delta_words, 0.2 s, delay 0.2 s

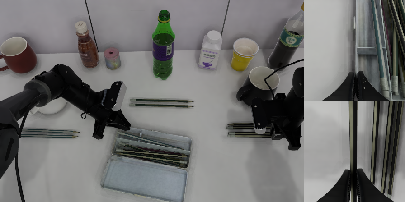R 308 659 326, 0 100 -2, 2 2 100, 6. L -81 684 367, 65 75 -15, -20 -2 -98, 2. Camera 713, -1 84 55, 100 1 0

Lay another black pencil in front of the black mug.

R right 13 down 21 away 11 tipaway 1 tipleft 1 close 6 L right 0 close 2
